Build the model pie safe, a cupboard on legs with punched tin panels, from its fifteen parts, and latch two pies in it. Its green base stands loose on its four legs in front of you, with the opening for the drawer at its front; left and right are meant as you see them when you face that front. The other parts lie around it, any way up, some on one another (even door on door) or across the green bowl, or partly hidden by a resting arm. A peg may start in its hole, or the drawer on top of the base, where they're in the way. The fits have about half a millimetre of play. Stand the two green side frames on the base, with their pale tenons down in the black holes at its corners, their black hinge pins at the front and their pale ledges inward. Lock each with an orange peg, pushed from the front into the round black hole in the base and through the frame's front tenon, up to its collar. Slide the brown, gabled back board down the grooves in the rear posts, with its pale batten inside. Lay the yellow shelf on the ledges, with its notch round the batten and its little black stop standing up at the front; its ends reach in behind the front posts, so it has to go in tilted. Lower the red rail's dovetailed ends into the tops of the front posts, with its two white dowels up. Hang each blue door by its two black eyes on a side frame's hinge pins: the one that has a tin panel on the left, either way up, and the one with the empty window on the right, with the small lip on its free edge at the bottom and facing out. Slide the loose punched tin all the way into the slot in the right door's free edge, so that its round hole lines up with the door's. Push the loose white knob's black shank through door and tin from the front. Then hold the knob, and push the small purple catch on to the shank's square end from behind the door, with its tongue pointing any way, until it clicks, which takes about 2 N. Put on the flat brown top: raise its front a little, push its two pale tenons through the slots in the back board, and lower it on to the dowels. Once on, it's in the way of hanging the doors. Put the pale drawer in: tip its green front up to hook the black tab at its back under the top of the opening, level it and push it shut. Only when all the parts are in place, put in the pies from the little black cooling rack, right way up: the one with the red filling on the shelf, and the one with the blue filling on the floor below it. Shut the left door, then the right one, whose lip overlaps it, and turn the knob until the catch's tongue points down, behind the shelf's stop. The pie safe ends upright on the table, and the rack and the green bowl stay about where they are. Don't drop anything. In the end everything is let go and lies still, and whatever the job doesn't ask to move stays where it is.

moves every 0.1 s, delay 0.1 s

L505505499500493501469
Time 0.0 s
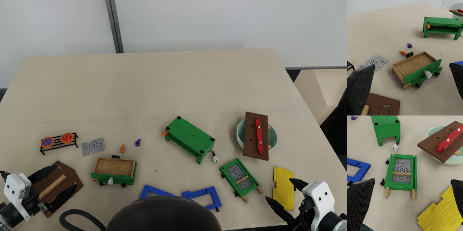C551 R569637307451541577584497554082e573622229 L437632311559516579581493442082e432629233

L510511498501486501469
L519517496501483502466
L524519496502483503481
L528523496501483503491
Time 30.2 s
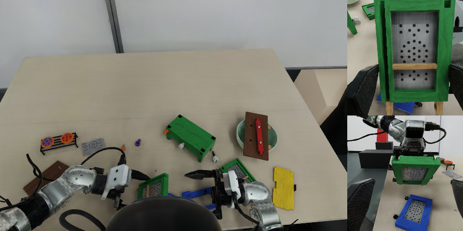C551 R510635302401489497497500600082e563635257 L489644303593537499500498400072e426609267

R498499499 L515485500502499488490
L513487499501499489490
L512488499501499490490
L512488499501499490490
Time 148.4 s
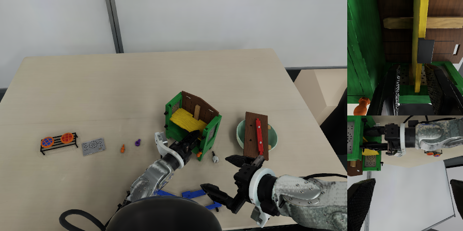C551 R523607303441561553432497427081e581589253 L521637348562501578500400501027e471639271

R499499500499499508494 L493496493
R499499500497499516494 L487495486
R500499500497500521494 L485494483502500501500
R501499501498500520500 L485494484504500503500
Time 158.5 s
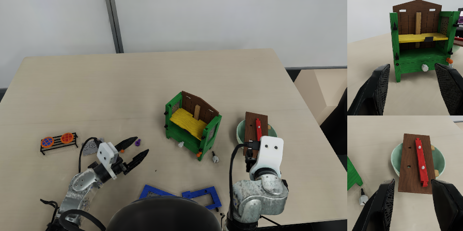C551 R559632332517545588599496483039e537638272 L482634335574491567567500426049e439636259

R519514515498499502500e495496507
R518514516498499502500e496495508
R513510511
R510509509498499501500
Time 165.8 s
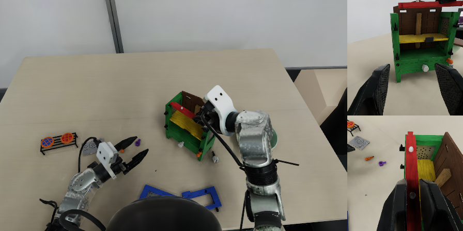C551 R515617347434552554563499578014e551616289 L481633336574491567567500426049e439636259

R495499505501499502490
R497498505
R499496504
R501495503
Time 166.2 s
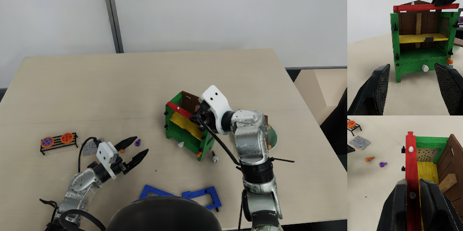C551 R513618348433552553561499579014e550616290 L481633336574491567567500426049e439636259

R501494502
R502495502
R502495502
R502495502
R501497501
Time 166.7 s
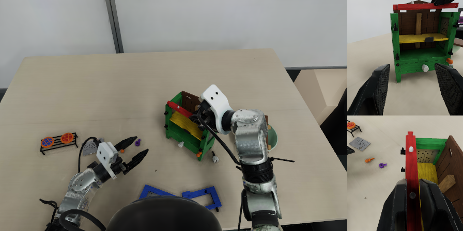C551 R514618348433551554562499579014e549616290 L481633336574491567567500426049e439636259

hold
hold
hold
hold
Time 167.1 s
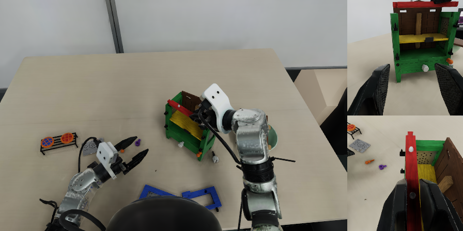C551 R514617348432550554562499578014e549616290 L481633336574491567567500426049e439636259

hold
R501501499499500501490
R500503499
R500505500
R501506500
R501505500
R501504500
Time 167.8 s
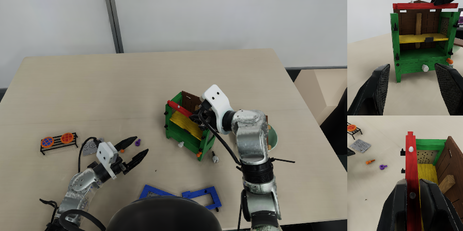C551 R514618348432550554562500579014e549617290 L481633336574491567567500426049e439636259

R500503500
R500502500
R501502500
R501502500
R501502500
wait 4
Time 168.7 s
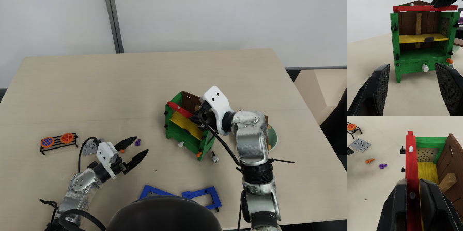C551 R514619348432550553562500578014e549617289 L481633336574491567567500426049e439636259

hold
R501501500
R501502500
R501503500
R500502500500500499490
R500502500
R499502500
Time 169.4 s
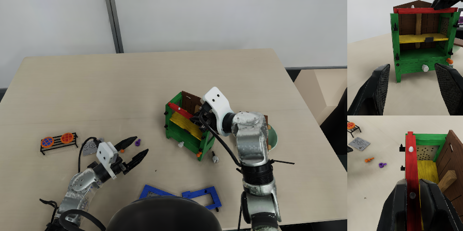C551 R514620348432550553562501578014e549618289 L481633336574491567567500426049e439636259

R500503500
R499504500
R499506500
R500508500
R500506500
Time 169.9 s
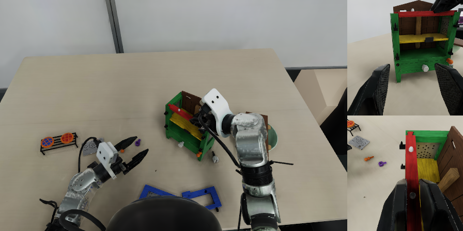C551 R514622348432551553562500578014e549619289 L481633336574491567567500426049e439636259

R499503500
R500503500
R500503500
R500503500
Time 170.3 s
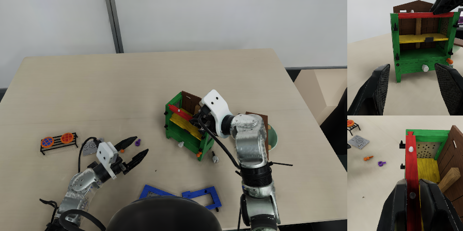C551 R514622348432550554562499579014e549619288 L481633336574491567567500426049e439636259

R500503500
R500503500
R500503499
R500503499
R500500500500500500490
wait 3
R500500500500500500523
R500500500500500500523
R500499500500500500517
R499497500
R499497500
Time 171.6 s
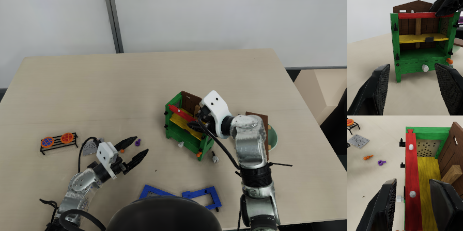C551 R514623348432551553562500578035e549620288 L481633336574491567567500426049e439636259

R499497501
R499497501
R504492497 L498503500495494501493
R508488493 L495506501491488503493
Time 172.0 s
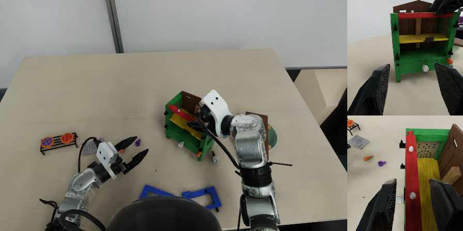C551 R514622348432550554562500578035e550619288 L481634336573492568568499426048e439635259

R512480487501500500506 L493508501488485504492
R514476484501500501506 L491509502488484504495
R515479475503499504510 L489510501489485504494
R515485468504499506507 L489511501490486504500
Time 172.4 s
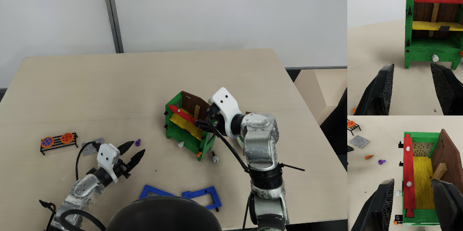C551 R519616344433550555563498578042e554618287 L478637336560505580580494440040e437635255

R513490468504499505500 L490509501492489503500
R515499471506501507500 L489510501491489503500
R517511473508503510500 L488512502490488504500
R516513477508503509500 L489511501491489503500
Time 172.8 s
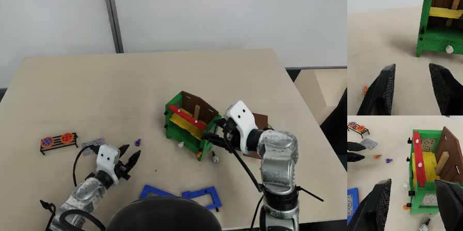C551 R524615334430542557563499578046e559623280 L475641336547517586588492453037e436635254

R515515491510505508500e497529467 L489512501492489503500
R514524502509506508500e490528467 L489512501492488503500
R512527506508505508500 L490513501492489503500
R511527514508506506500 L490513501492489503500
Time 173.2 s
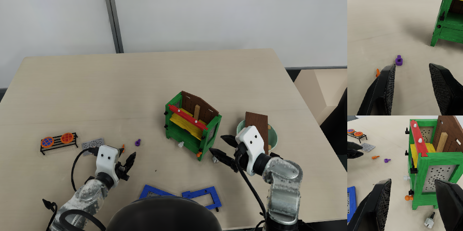C551 R529624330429529564567500574046e557635268 L471646336534528590594492467037e436635254

R510528518506506505500 L490511502492489503500
R508529518504505504500 L491511502492490503500
R507521512503503502500 L494507501495493502500
R504512505 L493510502494491502500
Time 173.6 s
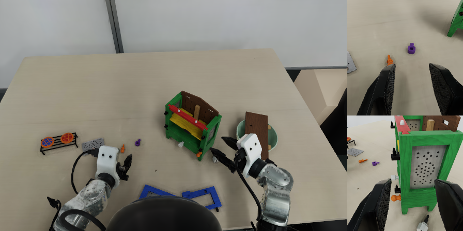C551 R532632336431519570572500570046e551640264 L467650337521538590598494480037e438636255

R502506500 L491512503492489503500
R501504499 L492513503492490502500
R501504498 L492513503493492502500
R501504498 L494511503495494502500
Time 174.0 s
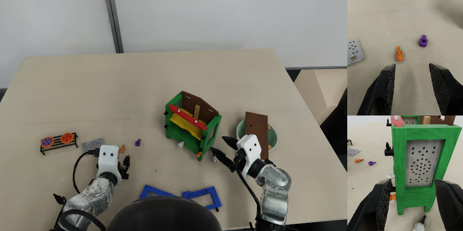C551 R532633337432518571572499569046e551640263 L464654337510546588600496491037e440637257

R501504498 L496509504496495501500
R500502499 L498508503497496501500
L498508503497497501500
L498508503497497501500
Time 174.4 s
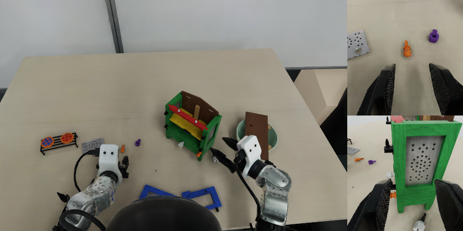C551 R532634337432518571572500569046e551640263 L462657338504550587600497498037e442637259

L498507504497497501500
L500505502
L501502501
L502501501
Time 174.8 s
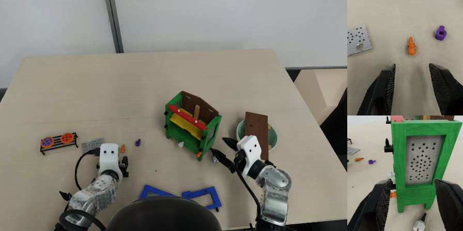C551 R532634337432518571572500569046e551640263 L461659339500553585600497501037e443638260

L502500501
L502500501
L503499501
hold
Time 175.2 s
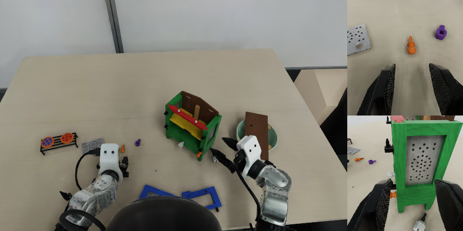C551 R532634337432518571572500569046e551640263 L461659339501553585600497501037e443638260

hold
hold
hold
L500504507501500501500
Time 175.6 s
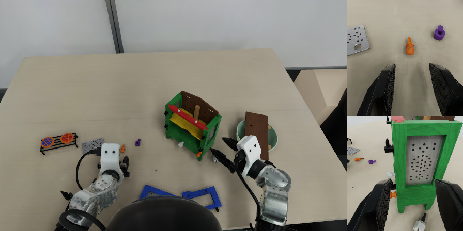C551 R532634337432518571572500569046e551640263 L462659339501553585600497501037e443638261

L499507512
L499508514
L499506508
L500505507
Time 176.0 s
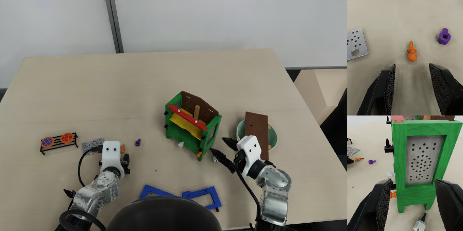C551 R532634337432518571572500569046e551640263 L461661343500552585600499501037e444637263

L501503507
L501504508
L500504507
L500504507
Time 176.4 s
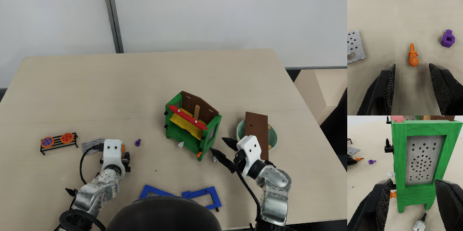C551 R532634337432518571572500569046e551640263 L461663345499552585600499501037e445637264

L501504507
L501502505
L501500503500500500464
L501499501501500500464
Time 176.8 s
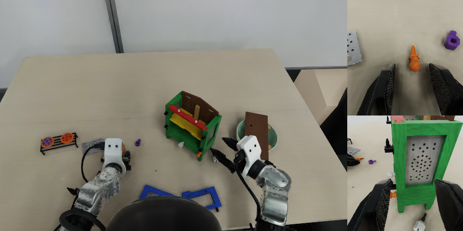C551 R532634337432518571572500569046e551640263 L461664347499553585600499502030e446637266

L501499501501500500478
L501499501500500500490
L500500500500500500490
L501500500500500500490
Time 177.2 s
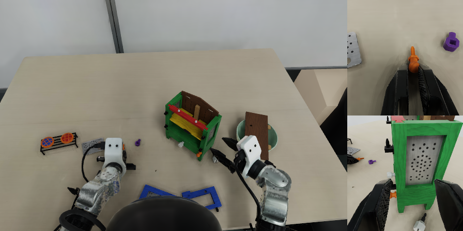C551 R532634337432518571572500569046e551640263 L461664347499552585600499501011e446637266

hold
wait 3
L501489500500501500490
L501478500500502499490
L509473500502509498490
